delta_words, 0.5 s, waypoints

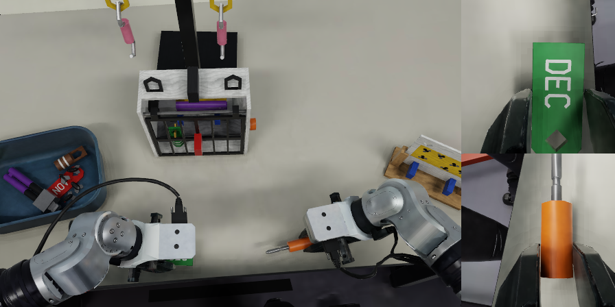R 123 666 144, -59 79 -16, -26 0 97, 17. L -93 661 123, 41 91 0, -3 2 -100, 29. Camera 709, 0 91 41, 100 0 0

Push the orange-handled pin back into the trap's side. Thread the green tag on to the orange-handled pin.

R left 32 up 36 away 18 tipaway 29 cw 2 tipleft 16 close 17 L right 60 up 80 away 6 tipaway 24 cw 10 tipright 23 close 29
